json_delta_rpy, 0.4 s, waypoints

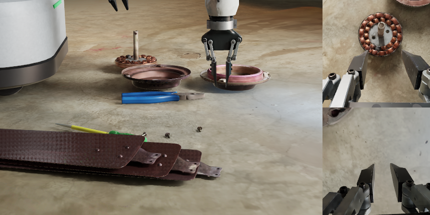R 451 -296 66, 3 2 -100, 98 -18 3, 22. L 217 157 196, 30 -30 -90, -70 -71 0, 45. Camera 228 -1454 363, 7 95 -29, 100 -7 0

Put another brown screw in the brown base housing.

{"right": {"position": {"x": -62.1, "y": -136.0, "z": -27.1}, "rotation": {"roll": -0.5, "pitch": 1.1, "yaw": 2.6}, "grip": 0.23}, "left": {"position": {"x": 0.0, "y": -0.2, "z": 0.1}, "rotation": {"roll": 0.1, "pitch": 0.0, "yaw": 0.1}, "grip": 0.46}}
